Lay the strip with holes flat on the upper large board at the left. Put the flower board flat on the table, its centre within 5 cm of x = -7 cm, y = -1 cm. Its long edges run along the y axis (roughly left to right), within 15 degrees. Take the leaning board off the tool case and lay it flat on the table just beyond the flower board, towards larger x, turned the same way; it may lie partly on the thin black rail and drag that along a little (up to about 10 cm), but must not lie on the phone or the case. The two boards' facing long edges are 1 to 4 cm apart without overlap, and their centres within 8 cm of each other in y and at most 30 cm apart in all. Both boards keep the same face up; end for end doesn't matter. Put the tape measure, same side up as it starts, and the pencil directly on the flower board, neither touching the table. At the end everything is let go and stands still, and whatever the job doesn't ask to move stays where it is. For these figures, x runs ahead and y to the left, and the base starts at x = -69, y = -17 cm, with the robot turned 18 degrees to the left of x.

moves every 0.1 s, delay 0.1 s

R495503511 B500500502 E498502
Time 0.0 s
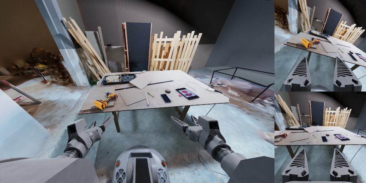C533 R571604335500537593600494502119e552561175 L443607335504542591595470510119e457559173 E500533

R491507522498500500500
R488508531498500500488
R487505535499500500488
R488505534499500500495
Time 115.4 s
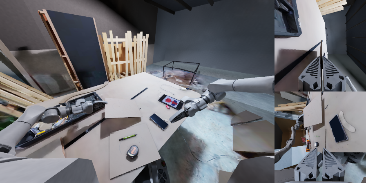C533 R559617334417552477549586517023e626537288 L430619384574529560530405508006e387560261 E500533

L498501494499503501494e495483508
L497500495e495482507
L493498497500502502494
L496498498
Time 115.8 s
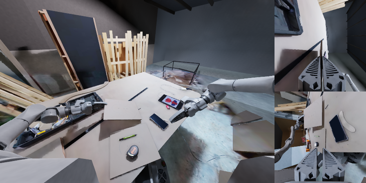C533 R559617334417552477549586517023e626537288 L430620381576530557531405508006e386555264 E500533

L497499499
hold
L499501498
L499502498
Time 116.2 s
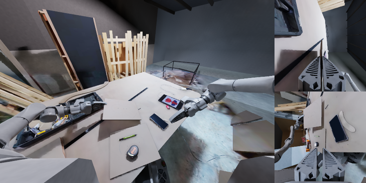C533 R559617334417552477549586517023e626537288 L430620381577530556532405507006e386554265 E500533

L499502498
L499502499
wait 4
L500504500500500500506
L500509499
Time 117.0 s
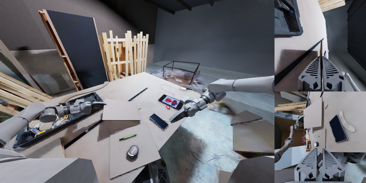C533 R559617334417552477549586517023e626537288 L429620381577531556532406508006e386554265 E500533

L500511500500499501500
L499511501
L500512500499499501500e500496504
L500513500e500495505
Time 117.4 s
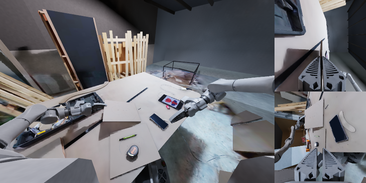C533 R559617334417552477549586517023e626537288 L430625380576532556532406509006e386555265 E500533

L495510502500500503500
L495511502
L495514501498499501509
L496517501
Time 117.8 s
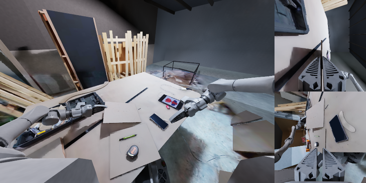C533 R559617334417552477549586517023e626537288 L429629380576533556534406510006e387554268 E500533

L496519499497499501514
L497517500
L497517500497499500496
L497516501497499500490e506500515
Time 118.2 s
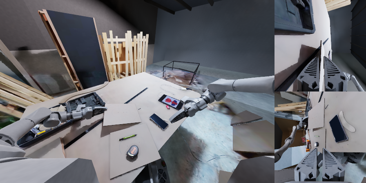C533 R559617334417552477549586517023e626537288 L427636379575536556534407514016e388555271 E500533

L497515501
L493514502499499501500
L494512503498499502500
L497512502497500503500
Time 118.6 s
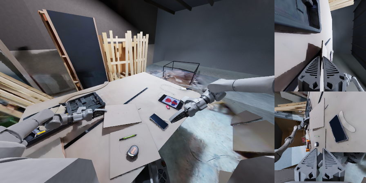C533 R559617334417552477549586517023e626537288 L426642379575537555534407517011e390556275 E500533

L498513500495500504504
L499514498494500506500
L500510499495500505500
L500511497495500505500
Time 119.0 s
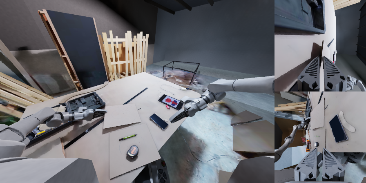C533 R559617334417552477549586517023e626537288 L425646379572545553539411522014e390555276 E500533

L497507496496500503500
L494503493
L491502493
L490501494
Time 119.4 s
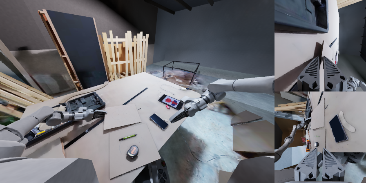C533 R559617334417552477549586517023e626537288 L424648378571549551541413526015e389555275 E500533

L491501494
L492502494e497492500
L494502495e497492501
L493498501
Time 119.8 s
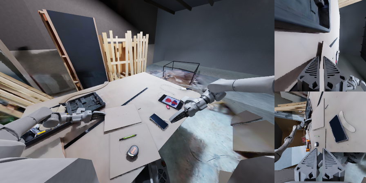C533 R559617334417552477549586517023e626537288 L421649375571549550541413527015e389553276 E500533

L495497502
L496501498
L494502496
L494503496
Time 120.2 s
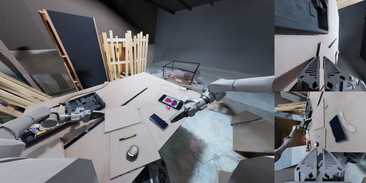C533 R559617334417552477549586517023e626537288 L420647375571548551541413526015e389552276 E500533

L496505496
L497505498
L498503499
L499503499
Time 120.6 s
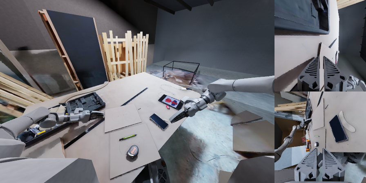C533 R559617334417552477549586517023e626537288 L419647374571549551541413526015e389552276 E500533

L500503499
L500503499
L499502499
hold
hold
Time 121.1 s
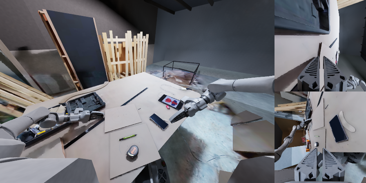C533 R559617334417552477549586517023e626537288 L419648374571549551542413526015e388551275 E500533

L497490498
L494479495
L489466489500500500513
L485460485499500500513
L482459482499500501529
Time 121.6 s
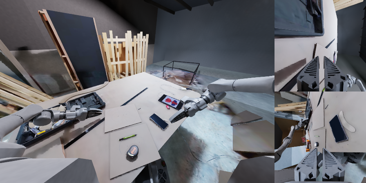C533 R559617334417552477549586517023e626537288 L416636373571548552541412525023e385546270 E500533

L481460482499500501523
L484470483498501501523
L488478487498501501513
L494486495500500500507
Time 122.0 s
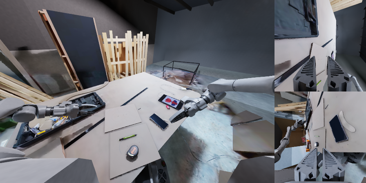C533 R559617334417552477549586517023e626537288 L410622367570549551542413526055e382537264 E500533

L498494498
hold
L501497501
L501497501
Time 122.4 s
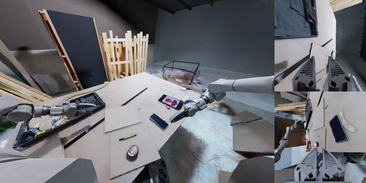C533 R559617334417552477549586517023e626537288 L408620366570550551542413526059e382534264 E500533

L500498501
hold
hold
hold
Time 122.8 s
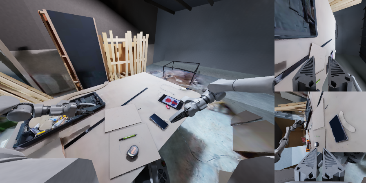C533 R559617334417552477549586517023e626537288 L409620366570549551542413526059e382534263 E500533

hold
L508506491499500501494
L516512482498500502494
L519524471495500504485
L521533464494500504490
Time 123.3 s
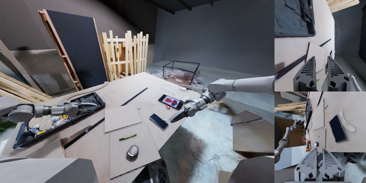C533 R559617334417552477549586517023e626537288 L413618366570549553542413524050e381531259 E500533

L525539458492499503500e495513457
L519535463493499502500e495518463
L518534461493498501489e495523459
L521530464494499502489
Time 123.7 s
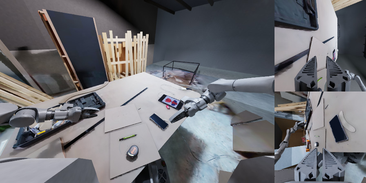C533 R559617334417552477549586517023e626537288 L419625357567554551546416528039e380533248 E500533

L525525467495499501495
L517516478497499500500e501516475
L516515479497499501490e502516475
L520514479498499502489
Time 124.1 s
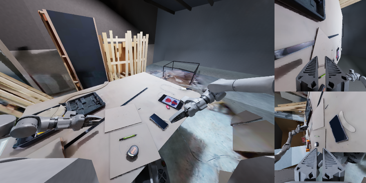C533 R559617334417552477549586517023e626537288 L426633347565558549548419533028e380540235 E500533

L525517475497499502494
L516513482
L514510483498499500491
L515511483498499501491
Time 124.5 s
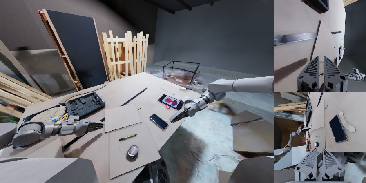C533 R559617334417552477549586517023e626537288 L434638340563561548550421536017e381543227 E500533

L516513481498499502495
L512511485
L509509488498499501500
L507508490
